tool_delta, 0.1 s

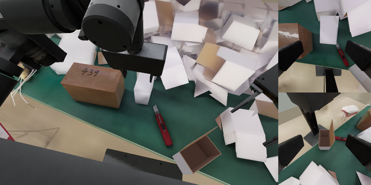R 277 310 110, -66 66 -35, -47 0 88, 86. L 0 360 305, 6 96 27, 98 0 -21, 86. Base. Head 12 58. Camera 562, 1 84 55, 100 -1 0

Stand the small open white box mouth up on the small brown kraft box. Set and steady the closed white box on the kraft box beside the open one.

L500500500500500500500 B508495502 E500500
